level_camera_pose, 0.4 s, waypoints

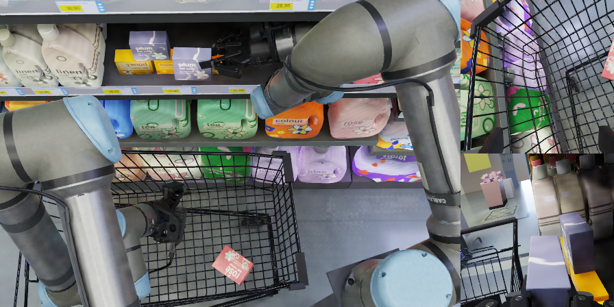R -75 1040 637, -96 27 -2, 3 19 98, 31. L -136 1281 336, 45 82 35, -18 47 -87, 87. Camera 920, -1 93 36, 100 2 0
R481760409404527498503519598031 L466820334545582535482547413087

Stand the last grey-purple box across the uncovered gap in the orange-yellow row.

R480761424404529500500501600001 L474841322538592509462525411088
